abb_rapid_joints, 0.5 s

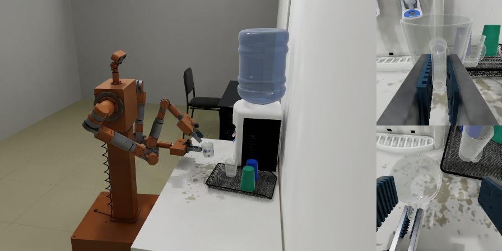R joints 141 -112 -107 -105 -23 117 10, 513 -103 182, 70 -4 -72, -3 -100 3, 69. L joints -88 -108 154 -84 93 51 -78, 506 -66 93, 97 -22 2, -22 -97 0, 10. Torso joints 0. Base. Camera 641 -1914 922, -10 93 -34, 99 11 0
T_ROB_R: MoveAbsJ [141.1,-111.7,-107.2,-105.0,-23.4,117.5,9.8], vmax, fine, tool0;
T_ROB_R: g_MoveTo 68.7;
T_ROB_L: MoveAbsJ [-88.5,-107.8,153.7,-84.2,92.7,50.6,-78.4], vmax, fine, tool0;
T_ROB_L: g_MoveTo 9.9;
Set_torso [0.0];
Set_base [0.0,0.0,0.0];

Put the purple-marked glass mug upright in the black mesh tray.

T_ROB_R: MoveAbsJ [140.2,-111.1,-109.4,-102.1,-21.8,114.9,13.2], vmax, fine, tool0;
T_ROB_R: g_MoveTo 78.0;
T_ROB_L: g_MoveTo 0.0;
